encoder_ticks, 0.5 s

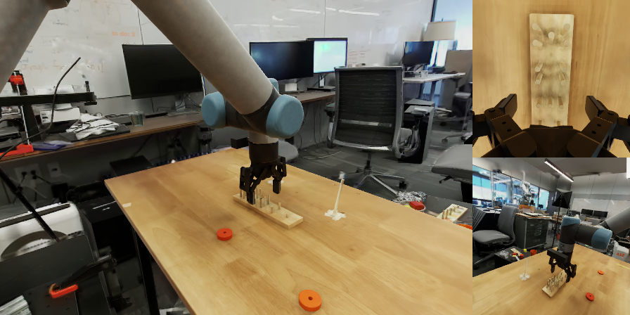R joints -175 -53 98 -135 -90 -91, 617 190 40, 0 0 -100, 100 10 0, 85. Camera 206 -351 381, 49 81 -32, 84 -53 -5
58,1446,3165,510,1024,1017,85

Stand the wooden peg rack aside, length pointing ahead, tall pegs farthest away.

59,1466,3170,486,1024,1017,85
